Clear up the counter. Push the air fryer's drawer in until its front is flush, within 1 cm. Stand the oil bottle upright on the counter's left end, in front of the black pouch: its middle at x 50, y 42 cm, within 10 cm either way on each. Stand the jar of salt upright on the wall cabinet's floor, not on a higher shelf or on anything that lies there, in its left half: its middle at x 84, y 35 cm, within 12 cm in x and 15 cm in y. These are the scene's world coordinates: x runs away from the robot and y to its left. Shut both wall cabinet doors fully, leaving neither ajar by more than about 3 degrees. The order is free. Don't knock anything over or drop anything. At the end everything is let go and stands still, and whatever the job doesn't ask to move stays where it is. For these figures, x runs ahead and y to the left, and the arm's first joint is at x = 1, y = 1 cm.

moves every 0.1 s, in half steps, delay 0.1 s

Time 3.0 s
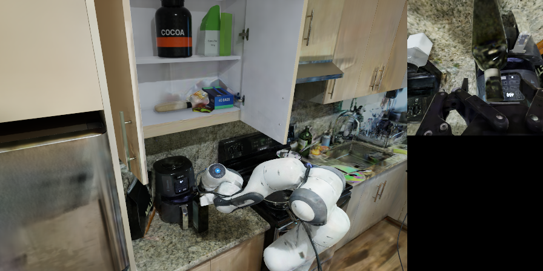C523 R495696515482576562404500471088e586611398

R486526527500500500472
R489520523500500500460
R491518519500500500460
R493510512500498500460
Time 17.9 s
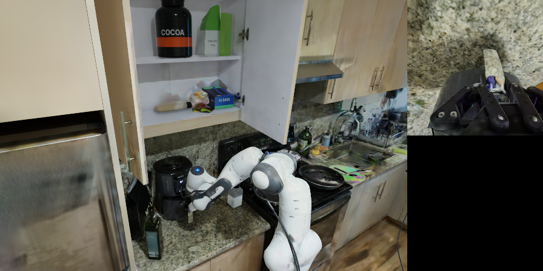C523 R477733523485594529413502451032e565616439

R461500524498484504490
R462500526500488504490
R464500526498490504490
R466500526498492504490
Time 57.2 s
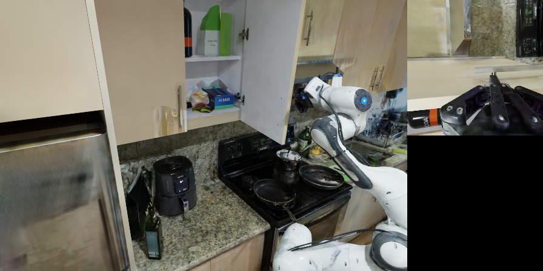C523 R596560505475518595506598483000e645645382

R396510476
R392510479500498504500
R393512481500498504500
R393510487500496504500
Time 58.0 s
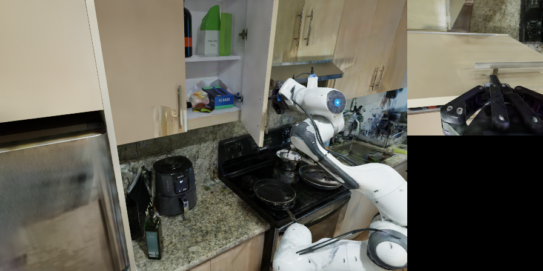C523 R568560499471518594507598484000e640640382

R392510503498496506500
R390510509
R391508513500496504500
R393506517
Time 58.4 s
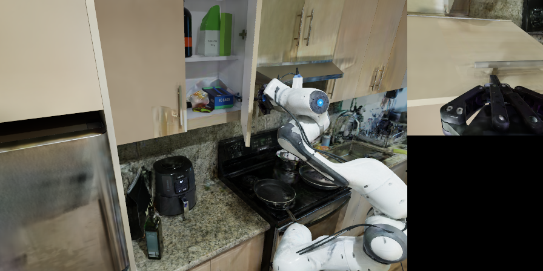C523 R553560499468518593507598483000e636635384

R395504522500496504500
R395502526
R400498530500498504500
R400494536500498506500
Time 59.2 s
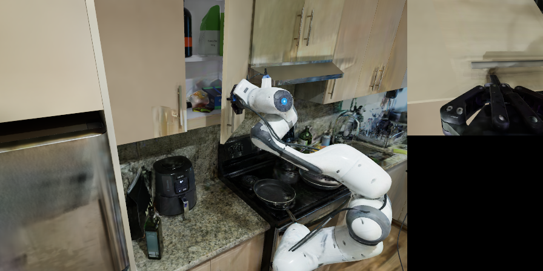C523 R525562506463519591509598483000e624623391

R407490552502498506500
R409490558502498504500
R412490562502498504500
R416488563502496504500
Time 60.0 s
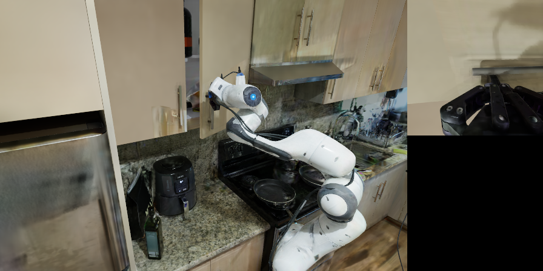C523 R502563522460519590510598484000e607613403

R418488575500494506500
R422488575500494506500
R430488572502494504500
R436488570502494502500
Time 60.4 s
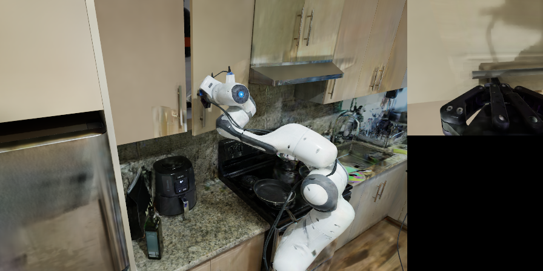C523 R492563532458519589508598483000e598610411

R448488559502494502500
R457488549502494502500
R466486536
R474486528
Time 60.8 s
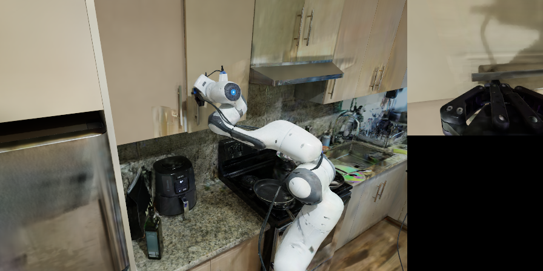C523 R485563541456519588508598483000e590609418

R479486521
R481488517
R483488515
R483488515
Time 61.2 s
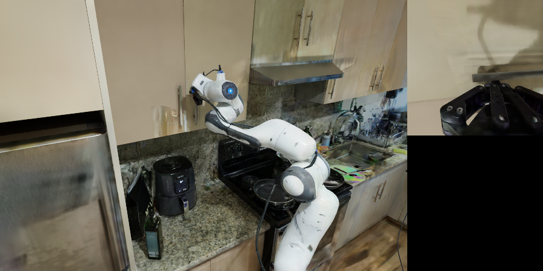C523 R483563544455519587509598483000e587610420

R485490513
R489490509
R510464467504496502540
R532440428504496502540
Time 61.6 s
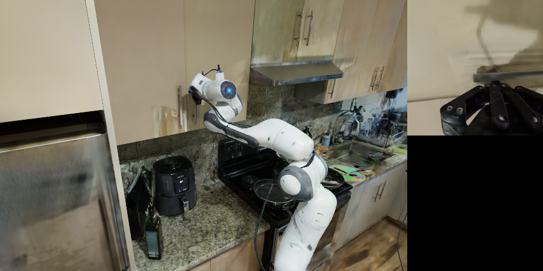C523 R482562546455519587509598483002e586610421

R544426405502498502540
R553428393500498500540
R541454415500500498540
R525480446500500496540
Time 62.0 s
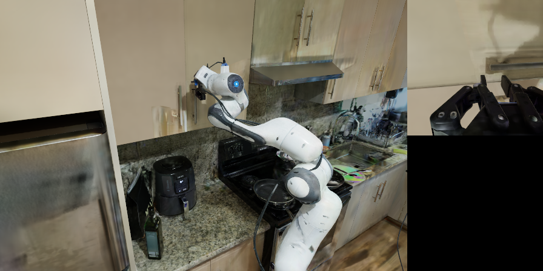C523 R487552535454517587507599485037e589609418

R511502475500500496540
R499514490500500496536
R498516492500500496526
R498514492500500496516
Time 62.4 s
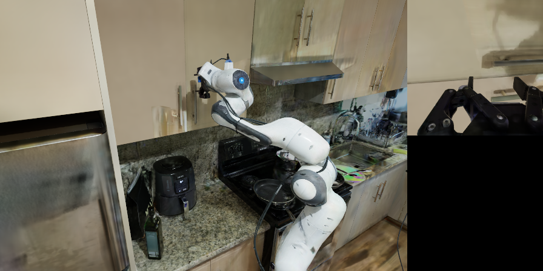C523 R489549531454517587507599485076e592610416

R500510492500500498507
R502506492
R504504494
R506502494
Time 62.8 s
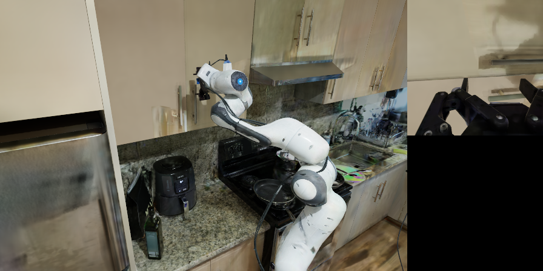C523 R488550531454517587509598485088e592610416

R506502496
R504500498
hold
hold
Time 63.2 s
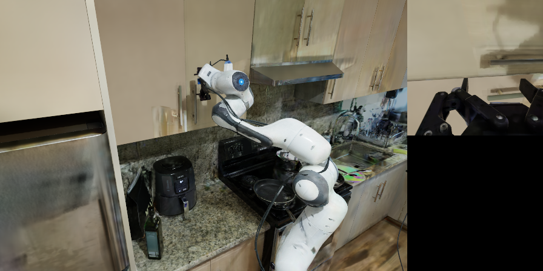C523 R489550530454517587509598485088e593610415

hold
hold
hold
hold
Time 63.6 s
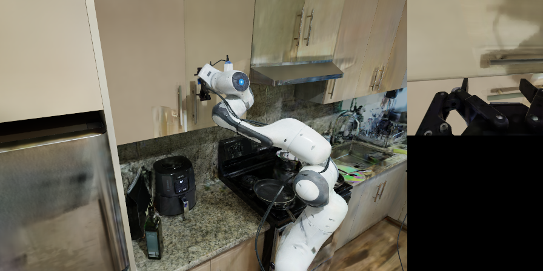C523 R489551530454517587508598485088e593610415

hold
hold
hold
hold
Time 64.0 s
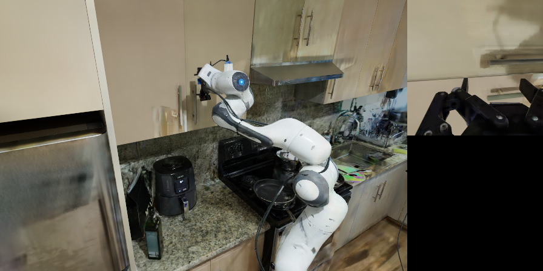C523 R489551530454517587508598485088e593610415

hold
hold
hold
hold
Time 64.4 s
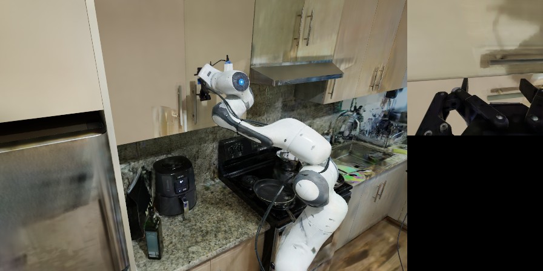C523 R489551530454517587508598485088e593610415

hold
hold
hold
hold
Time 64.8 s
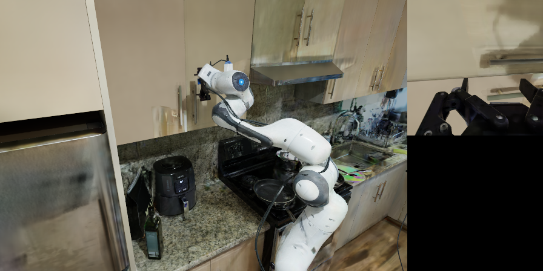C523 R489551530454517587508598485088e593610415

done
